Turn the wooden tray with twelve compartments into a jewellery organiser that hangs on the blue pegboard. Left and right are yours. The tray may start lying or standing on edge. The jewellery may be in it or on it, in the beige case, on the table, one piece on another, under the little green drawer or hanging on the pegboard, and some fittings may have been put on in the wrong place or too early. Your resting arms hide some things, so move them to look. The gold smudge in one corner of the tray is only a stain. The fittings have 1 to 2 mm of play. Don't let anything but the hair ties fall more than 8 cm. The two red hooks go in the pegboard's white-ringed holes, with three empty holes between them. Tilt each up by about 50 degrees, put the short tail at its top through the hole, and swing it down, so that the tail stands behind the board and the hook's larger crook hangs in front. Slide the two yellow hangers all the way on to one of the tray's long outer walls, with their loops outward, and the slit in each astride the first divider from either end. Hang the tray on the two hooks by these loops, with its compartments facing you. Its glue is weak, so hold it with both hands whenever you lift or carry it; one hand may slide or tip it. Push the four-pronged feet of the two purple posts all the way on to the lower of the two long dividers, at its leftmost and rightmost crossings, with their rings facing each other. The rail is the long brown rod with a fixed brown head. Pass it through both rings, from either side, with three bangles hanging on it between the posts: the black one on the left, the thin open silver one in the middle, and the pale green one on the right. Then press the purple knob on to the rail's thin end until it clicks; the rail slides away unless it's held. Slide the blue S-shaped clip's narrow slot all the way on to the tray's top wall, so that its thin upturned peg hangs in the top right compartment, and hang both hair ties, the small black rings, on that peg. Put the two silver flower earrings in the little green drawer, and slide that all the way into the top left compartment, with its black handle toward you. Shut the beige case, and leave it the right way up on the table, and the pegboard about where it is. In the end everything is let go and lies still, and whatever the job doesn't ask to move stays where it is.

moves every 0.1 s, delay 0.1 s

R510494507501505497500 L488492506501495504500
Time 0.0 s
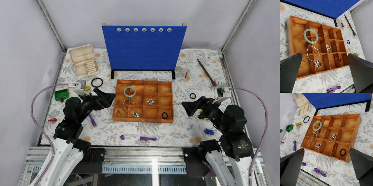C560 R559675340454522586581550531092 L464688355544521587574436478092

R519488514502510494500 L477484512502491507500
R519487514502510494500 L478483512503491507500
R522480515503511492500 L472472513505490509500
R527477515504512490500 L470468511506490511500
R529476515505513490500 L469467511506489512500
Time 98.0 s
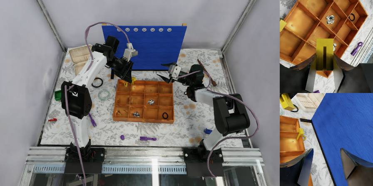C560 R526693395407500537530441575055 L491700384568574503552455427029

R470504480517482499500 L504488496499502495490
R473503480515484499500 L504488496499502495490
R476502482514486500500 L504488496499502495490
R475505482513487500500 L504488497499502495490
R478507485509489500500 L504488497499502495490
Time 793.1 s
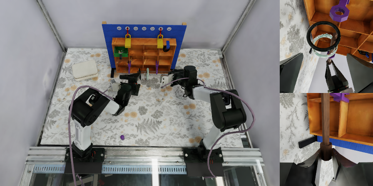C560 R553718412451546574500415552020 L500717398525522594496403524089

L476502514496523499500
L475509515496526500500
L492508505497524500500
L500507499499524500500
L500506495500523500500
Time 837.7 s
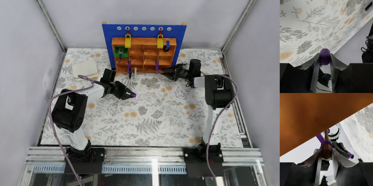C560 R537718413415525547499587451020 L492727380564570532540434564021

L482473540516503478490
L480472538517503479490
L488474528515505483490
L486475525516505485490
L482473524517505485490
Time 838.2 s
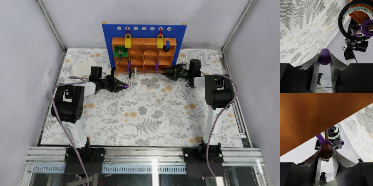C560 R537718413415525547499587451020 L481725392573554542524423559021

L474473528519504484490
L478475523517504487490
L477476522518504487490
L477474521519506487490
L471473523521506487490
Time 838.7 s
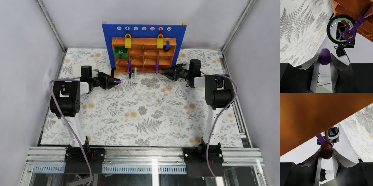C560 R537718413415525547499587451020 L471724400578539549513414549021

L476475519518505490490
L480474524520505491490
L489473526521506492490
L492475529522507492490
L492478525520506493490
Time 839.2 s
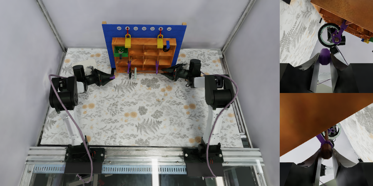C560 R537718413415525547499587451020 L462723408581524553503407538021

L499477518517506495490
L506477513514505497490
L511477509511505498490
L511479508510504499490
L513481508510504499490
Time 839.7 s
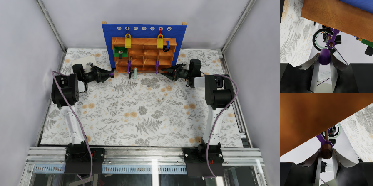C560 R537718413415525547499587451020 L460721413582517554499405532021

L515483508510504499490
L516485509509503499490
L513487509508502500490
L510487508507502500490
L506486508507502500490
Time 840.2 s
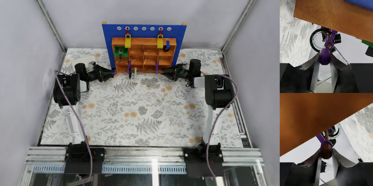C560 R537718413415525547499587451020 L464721413583516553499404529021

L504486507507501500490
L504487507507501500490
L504488506507501500490
L505488506507502500490
L505488506507502500490
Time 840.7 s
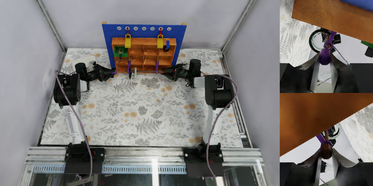C560 R537718413415525547499587451020 L464720414583515553499404529021

L505488506507502500490
L505488506507502500490
L505488506507502500490
L505488506507502500490
L505488506507502500490
L504489504506502500490
L503492502504501500490
L501496500
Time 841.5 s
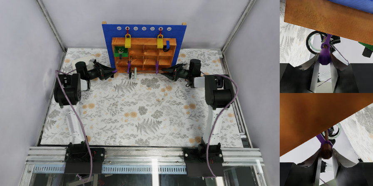C560 R537718413415525547499587451020 L465718415584513553499403524021

L501498499
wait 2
L503499498
L506499497
L508499497
L509499496
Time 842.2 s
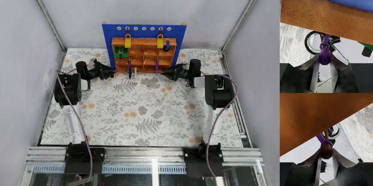C560 R537718413415525547499587451020 L467717415584512553500403523021

L509500496
L505501496
L502501496
L500502496
L499502496
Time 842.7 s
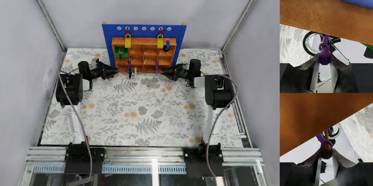C560 R537718413415525547499587451020 L469717415584512552500402522021

L499502496
L499502496
L499502496
L499501496
L499499497
L499499497
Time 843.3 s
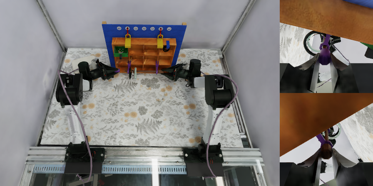C560 R537718413415525547499587451020 L469718415584512553499403523021

L499499497
L499499497
L499499498
L499499498
L499499498
L499499498
L499499498
L499498498
L499498498
L499496499
L499495500
L499495500
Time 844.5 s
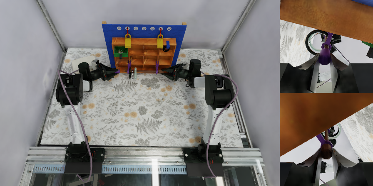C560 R537718413415525547499587451020 L469719414584513553499403525021

L499495500
L499495500
L499495500
L499495500
L502495500
L506495500
L508495500
L511494500
L512494499
L509494500
L505494500
